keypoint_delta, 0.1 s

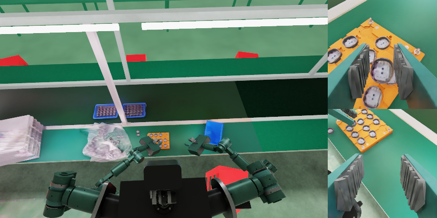R 174 1266 562, -56 69 46, 63 0 77, 39. L -42 1364 611, 58 62 53, 68 -1 -74, 25. Camera 1440, 0 82 57, 100 1 0

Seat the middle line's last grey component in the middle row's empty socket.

R500500500503500504497500497 L460506514469499535499499495
